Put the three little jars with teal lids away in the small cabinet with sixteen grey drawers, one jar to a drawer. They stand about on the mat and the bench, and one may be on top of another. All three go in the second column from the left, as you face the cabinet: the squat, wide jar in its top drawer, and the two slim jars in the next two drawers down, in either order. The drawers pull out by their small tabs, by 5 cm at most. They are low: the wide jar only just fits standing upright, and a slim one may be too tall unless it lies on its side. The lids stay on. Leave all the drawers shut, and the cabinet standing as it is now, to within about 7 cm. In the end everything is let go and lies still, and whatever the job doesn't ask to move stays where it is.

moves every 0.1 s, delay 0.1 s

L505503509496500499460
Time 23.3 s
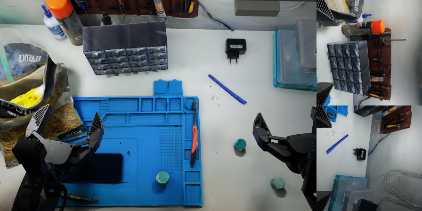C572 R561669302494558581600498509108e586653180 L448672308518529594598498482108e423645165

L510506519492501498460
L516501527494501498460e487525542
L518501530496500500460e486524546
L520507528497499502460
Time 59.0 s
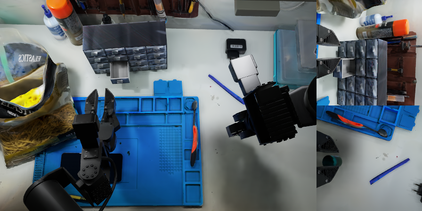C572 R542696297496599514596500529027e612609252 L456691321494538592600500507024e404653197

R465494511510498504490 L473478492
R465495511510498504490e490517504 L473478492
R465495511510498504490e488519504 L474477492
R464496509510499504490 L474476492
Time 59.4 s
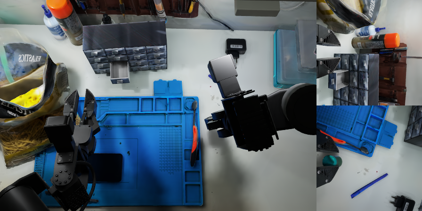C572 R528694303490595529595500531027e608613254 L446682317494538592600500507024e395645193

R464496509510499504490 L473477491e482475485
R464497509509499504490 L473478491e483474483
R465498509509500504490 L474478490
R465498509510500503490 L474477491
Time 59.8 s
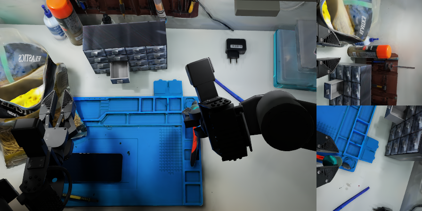C572 R515692309485589543595501532027e602619257 L436673314494538592600500507024e388636187

R465499508509500503490 L477479492
R465499508509501503490 L479482492
R466499510509502503490 L488489495
R465500508509501503490 L495496498
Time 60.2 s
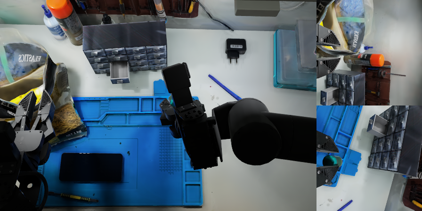C572 R501690314482581556595500530027e593626260 L427666311494538592600500507024e383626182

R466500509509502503490
R466500509509502503490
R466500510509503503490e469522499
R467501510508503502490e467522497
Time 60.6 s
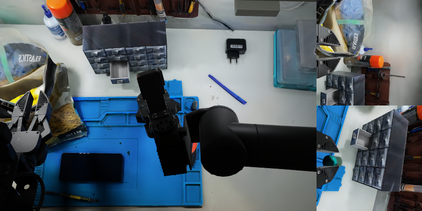C572 R488688319481571568596500527027e582632262 L427665310493538592600500507024e383625182

R466502509508504503490
R466500511509505503490
R467503512510505502490
R469504513510505502490
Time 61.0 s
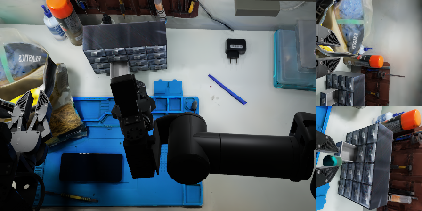C572 R474688325483559579598500521027e569640261 L427665310494538592600500507024e383624182

R481505506505503501490
R490508507503502501490e485510491 Le496496503
R495509515505502501490e487511490 Le496496504
R498509508503502500490
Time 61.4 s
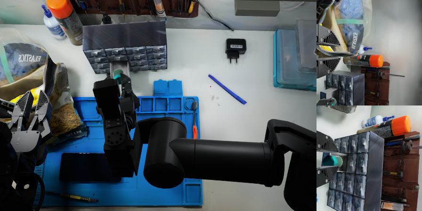C572 R467689330485551585598500517027e559643259 L427665310494538592600500506024e382624182

R499508507 L499502500
R499506510502500501490
R500506512
R500507508504501500490
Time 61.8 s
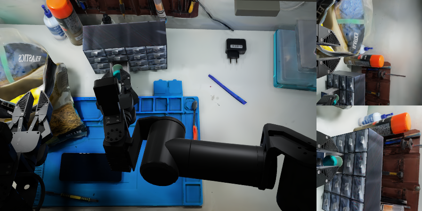C572 R467692334485548587599500517027e556645258 L427666310494538592600500507024e382624182

R499505506506500501490
R499508502506500501490
R501507503506500501490
R499506502504500501490
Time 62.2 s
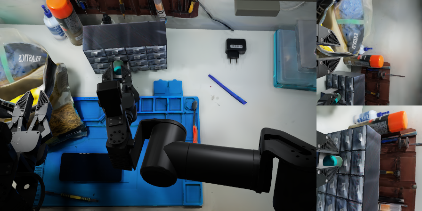C572 R467693337485540591599500516027e554646256 L427665310494538592600500507024e382624183

R500506500505500501490
R500505499508500501490 Le496496503
R501506498505500500514 Le496496504
R500506497501500500508e498506492
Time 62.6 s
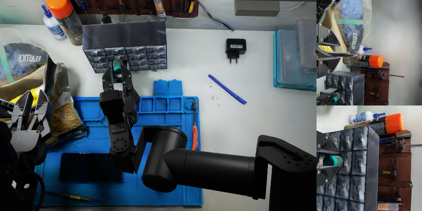C572 R467694338484531594599500516027e553648254 L427665311494537592600500507024e381623183

R499501499500500500506e499504495
R500503498
hold
hold
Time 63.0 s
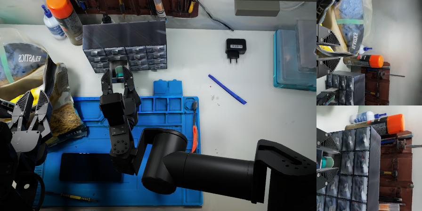C572 R466695338484531594599500516034e553650252 L427665310494538592600500507024e381623184

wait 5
R500496493499499500494
R500491486498498500494
R501497479497498500495
R502506475496498499500
R501519478496498499500
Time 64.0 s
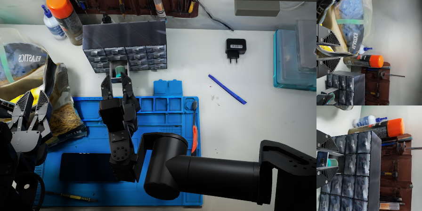C572 R466694331483534593598500518029e555650252 L427665310494538592600500507024e381623184

R501525486497499499500e499511485
R502521502e495508489
R500514513
R500503525
